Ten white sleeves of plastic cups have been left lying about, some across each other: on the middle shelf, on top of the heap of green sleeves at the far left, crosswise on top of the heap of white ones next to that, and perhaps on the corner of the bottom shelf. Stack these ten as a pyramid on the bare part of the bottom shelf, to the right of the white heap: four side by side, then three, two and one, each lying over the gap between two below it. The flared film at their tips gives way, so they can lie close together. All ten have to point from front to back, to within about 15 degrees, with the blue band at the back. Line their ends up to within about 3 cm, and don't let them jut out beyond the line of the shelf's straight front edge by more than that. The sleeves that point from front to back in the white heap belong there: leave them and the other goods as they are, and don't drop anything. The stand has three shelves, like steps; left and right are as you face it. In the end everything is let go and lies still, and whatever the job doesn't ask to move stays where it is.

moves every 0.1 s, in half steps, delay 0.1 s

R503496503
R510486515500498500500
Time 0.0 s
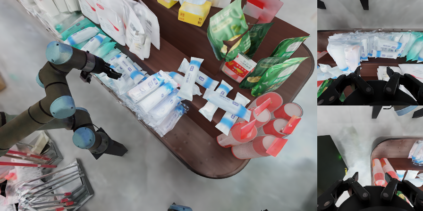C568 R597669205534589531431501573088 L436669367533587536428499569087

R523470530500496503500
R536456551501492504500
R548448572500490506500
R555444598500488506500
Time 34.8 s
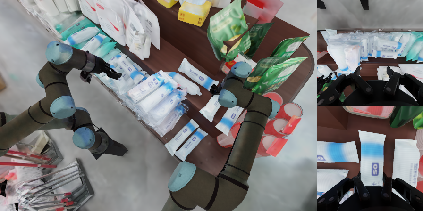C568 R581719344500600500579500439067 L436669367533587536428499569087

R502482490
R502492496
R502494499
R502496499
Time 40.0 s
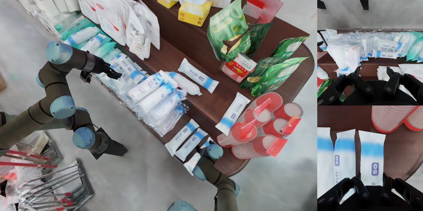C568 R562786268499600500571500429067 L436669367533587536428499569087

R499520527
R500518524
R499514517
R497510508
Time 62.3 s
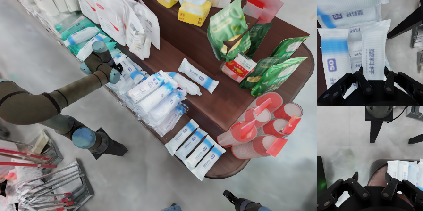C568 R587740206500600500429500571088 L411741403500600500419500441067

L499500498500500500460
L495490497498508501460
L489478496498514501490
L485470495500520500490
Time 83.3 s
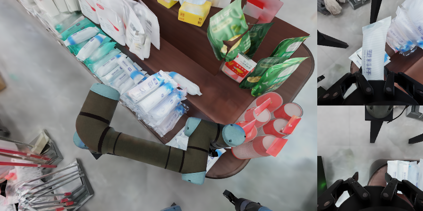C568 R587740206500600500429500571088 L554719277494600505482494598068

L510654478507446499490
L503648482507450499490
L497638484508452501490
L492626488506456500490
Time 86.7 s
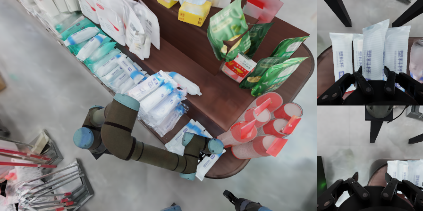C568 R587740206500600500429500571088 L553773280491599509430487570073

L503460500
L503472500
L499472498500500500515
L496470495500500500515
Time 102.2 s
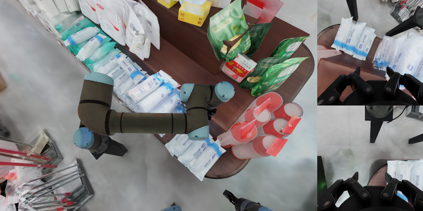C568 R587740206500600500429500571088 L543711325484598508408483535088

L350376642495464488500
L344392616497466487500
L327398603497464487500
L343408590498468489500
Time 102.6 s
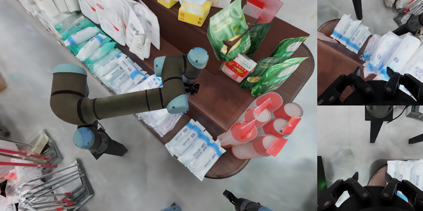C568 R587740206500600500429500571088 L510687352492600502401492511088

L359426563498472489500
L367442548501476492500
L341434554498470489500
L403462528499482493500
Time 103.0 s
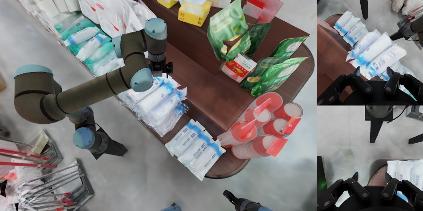C568 R587740206500600500429500571088 L485673362499600501400499494088

L455486512499492498500
L489498502
hold
hold
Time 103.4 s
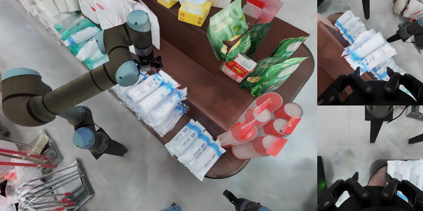C568 R587740206500600500429500571088 L479672364500600500400500490088

hold
L497516521500494500500
L485556571500482500500
L457612640500464500500
L414664695500450500500
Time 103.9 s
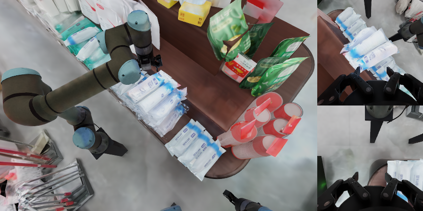C568 R587740206500600500429500571088 L476680375500600500402500481088

L365694721500442500500
L397632644500462500500
L374632629500462500500
L358632614500460500500
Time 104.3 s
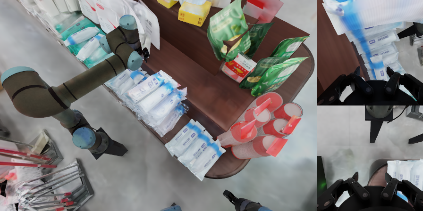C568 R587740206500600500429500571088 L458706404500600500411500455088

L369618599500464500500
L394588564500474500500
L428558538500484500500
L435550532498486501500
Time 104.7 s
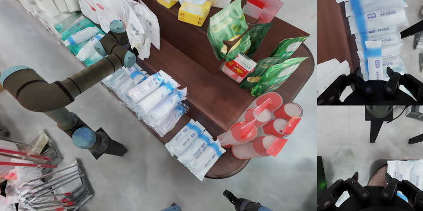C568 R587740206500600500429500571088 L434726420500600500422500437088

L482514507
hold
hold
hold
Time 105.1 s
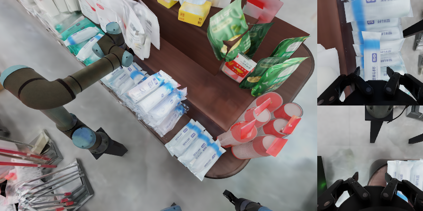C568 R587740206500600500429500571088 L432728421500600500423500436088

L504512499
L506524498500498500500
L506528498
L503530497
L502530499
L500534497
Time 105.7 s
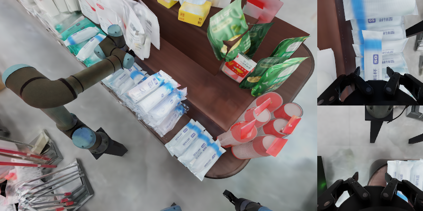C568 R587740206500600500429500571088 L433734421500600500424500436088

L499532498
L499530498
L500528500
L500524500
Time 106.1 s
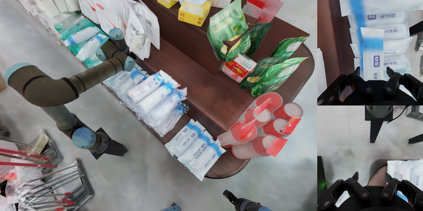C568 R587740206500600500429500571088 L433739421500600500424500436088

L500522500
L499514498500498500460
L499510498500498500460
L499504498500498500460
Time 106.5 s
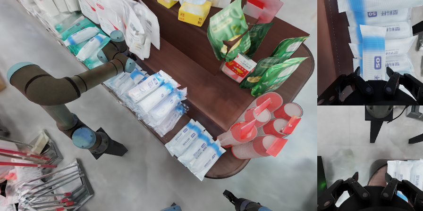C568 R587740206500600500429500571088 L433741421500600500424500435079

L500502500500500500460
L499502498500500500460
L499500498500500500460
L502488499500494500460
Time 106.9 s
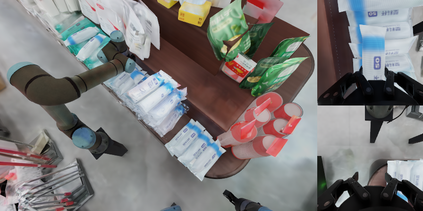C568 R587740206500600500429500571088 L433742421500600500424500435067

L504476499500490500490
L506466500500484500490
L507462502502484499490
L506468500500486500490
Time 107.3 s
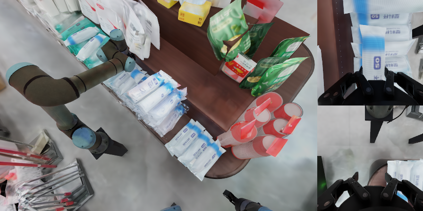C568 R587740206500600500429500571088 L434737421500600500430499429066

L504480502500494500490
L503490500
L501496502
hold
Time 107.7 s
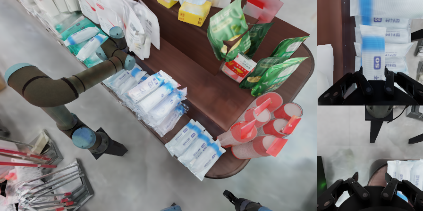C568 R587740206500600500429500571088 L434735421499600499432499427066

hold
L503492500502498499490
L506480500502492499490
L513460500502482499490
L519440497500472500490
L525422492500464500490
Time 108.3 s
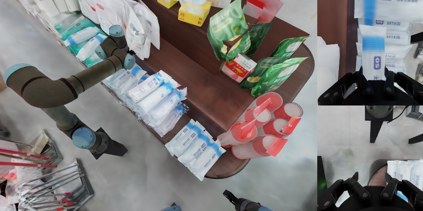C568 R587740206500600500429500571088 L435731421500600500437500423066

L526408488500458500490
L525394484500454500490
L523384478500450500490
L521378472500448500490
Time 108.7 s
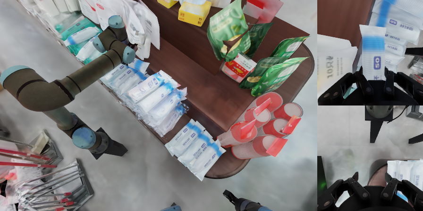C568 R587740206500600500429500571088 L440712418499600499463499407066

L518376466502446499490
L513376463502446499490
L508380457502448499490
L502388456500450500490
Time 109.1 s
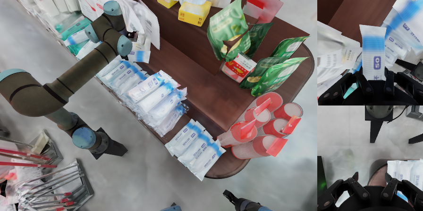C568 R587740206500600500429500571088 L443690411500600500496500400066

L499398456500454500490
L497410460500460500490
L496424464500466500490
L495444473500474500490
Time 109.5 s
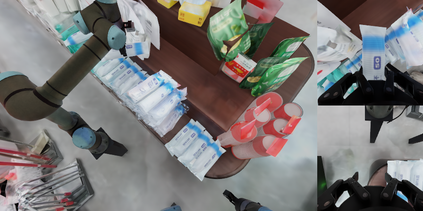C568 R587740206500600500429500571088 L442673404500600500522500402066

L496466483500484500490
L498484491
L499494496
hold
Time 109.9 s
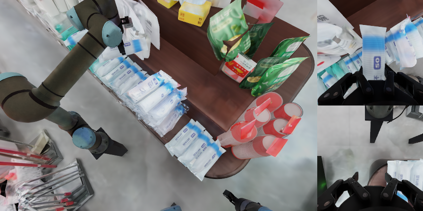C568 R587740206500600500429500571088 L442669402500600500528500404066

hold
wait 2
L510502494
L539504477
L579510454
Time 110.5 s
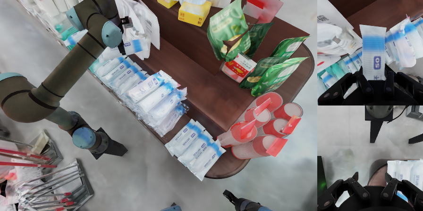C568 R587740206500600500429500571088 L444669401500600500528500404066

L619514424
L646520394500498500490
L664524362
L665526335500496500490
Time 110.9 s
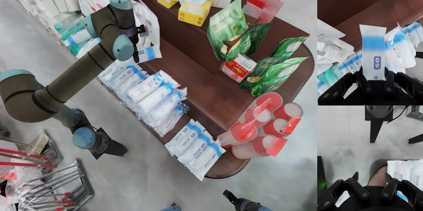C568 R587740206500600500429500571088 L464672386500600500529500404066

L661528312
L643528298
L624528291500498500490
L600524294
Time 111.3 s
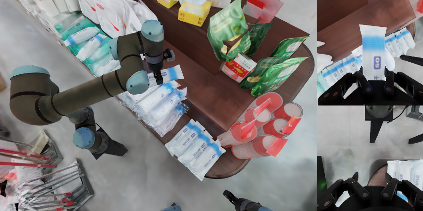C568 R587740206500600500429500571088 L495678348500600500530500405066

L576522306
L554520333500498500490
L534516371
L519510421
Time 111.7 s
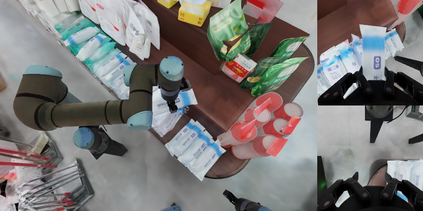C568 R587740206500600500429500571088 L506681317499600500532500405066

L507504465
L501500492
hold
hold
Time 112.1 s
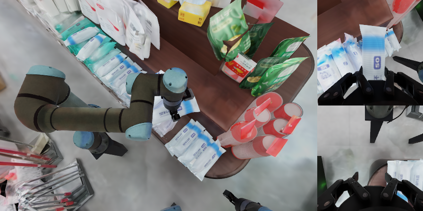C568 R587740206500600500429500571088 L507682313500600500532500405066

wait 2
L513514494500496500490
L548554480500488500490
L593610455500478500490
L624666433500468500490
L632704414500462500490
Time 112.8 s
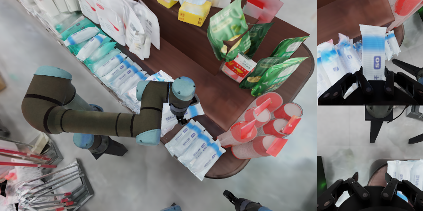C568 R587740206500600500429500571088 L520697306500600500543500410066

L624730405500458500490
L601734403500460500490
L574718411501462502490
L547680428501470502490
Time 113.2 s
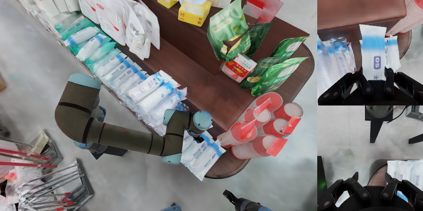C568 R587740206500600500429500571088 L540738289500600500564500423066

L523616454500480500490
L510554481500492500490
L502514496
hold
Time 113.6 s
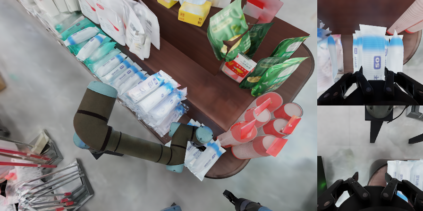C568 R587740206500600500429500571088 L543753283500600500570500429066

hold
hold
L508510506
L513518512
L518524518
